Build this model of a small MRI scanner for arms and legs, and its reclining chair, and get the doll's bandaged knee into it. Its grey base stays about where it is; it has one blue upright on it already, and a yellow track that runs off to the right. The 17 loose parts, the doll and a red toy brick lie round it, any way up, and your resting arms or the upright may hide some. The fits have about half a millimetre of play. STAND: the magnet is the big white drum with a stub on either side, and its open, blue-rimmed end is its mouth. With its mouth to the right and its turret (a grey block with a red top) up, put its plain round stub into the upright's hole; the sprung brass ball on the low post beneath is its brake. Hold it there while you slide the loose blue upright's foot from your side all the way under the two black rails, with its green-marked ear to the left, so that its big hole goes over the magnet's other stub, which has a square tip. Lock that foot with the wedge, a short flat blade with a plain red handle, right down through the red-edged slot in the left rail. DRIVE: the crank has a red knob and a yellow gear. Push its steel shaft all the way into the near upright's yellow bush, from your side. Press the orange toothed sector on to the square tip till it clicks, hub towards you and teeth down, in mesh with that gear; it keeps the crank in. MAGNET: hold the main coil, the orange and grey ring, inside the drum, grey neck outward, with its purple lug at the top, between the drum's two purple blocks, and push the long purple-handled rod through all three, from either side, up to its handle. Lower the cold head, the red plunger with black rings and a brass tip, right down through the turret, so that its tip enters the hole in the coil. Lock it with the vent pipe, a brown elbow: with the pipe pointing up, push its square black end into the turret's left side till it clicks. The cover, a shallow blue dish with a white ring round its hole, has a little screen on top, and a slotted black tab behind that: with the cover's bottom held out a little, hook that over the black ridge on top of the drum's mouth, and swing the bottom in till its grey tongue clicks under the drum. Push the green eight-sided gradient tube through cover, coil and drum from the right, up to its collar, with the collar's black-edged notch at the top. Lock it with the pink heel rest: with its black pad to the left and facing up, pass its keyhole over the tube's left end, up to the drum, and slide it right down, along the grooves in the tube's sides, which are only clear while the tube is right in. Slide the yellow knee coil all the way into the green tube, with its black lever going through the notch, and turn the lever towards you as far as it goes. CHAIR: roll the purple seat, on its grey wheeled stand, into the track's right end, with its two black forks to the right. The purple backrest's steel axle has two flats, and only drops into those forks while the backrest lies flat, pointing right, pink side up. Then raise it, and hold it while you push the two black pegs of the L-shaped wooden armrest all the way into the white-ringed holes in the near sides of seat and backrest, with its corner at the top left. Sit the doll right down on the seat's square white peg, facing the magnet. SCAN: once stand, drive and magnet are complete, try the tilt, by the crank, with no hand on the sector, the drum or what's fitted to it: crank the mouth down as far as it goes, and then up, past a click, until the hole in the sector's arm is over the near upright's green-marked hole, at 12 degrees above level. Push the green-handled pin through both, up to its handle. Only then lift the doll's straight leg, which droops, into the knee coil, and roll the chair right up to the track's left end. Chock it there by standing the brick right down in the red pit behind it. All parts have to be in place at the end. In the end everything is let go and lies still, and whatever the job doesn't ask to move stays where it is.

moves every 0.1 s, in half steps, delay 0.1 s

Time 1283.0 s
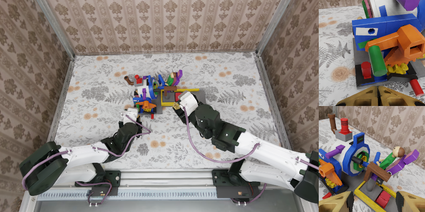C561 R515675354453527584580473553041 L466712357518537591598499481000

L511488514
L510488516
L510484516
L513484515
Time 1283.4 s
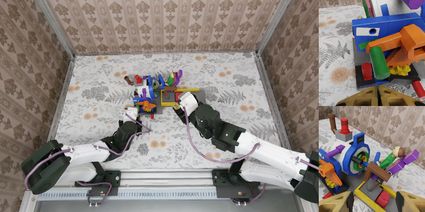C561 R515675354453527584580473553041 L465713359518537591598499481000

L513482515504504500500
L513480515504504500500
L512478517505502498500
L513476515507502499500
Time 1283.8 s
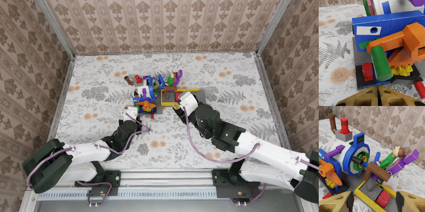C561 R515675354453527584580473553041 L465713360519538591598499480000

L515476514506502501500
L515476511506502501500
L515476511505502498500
L515474511505502498500
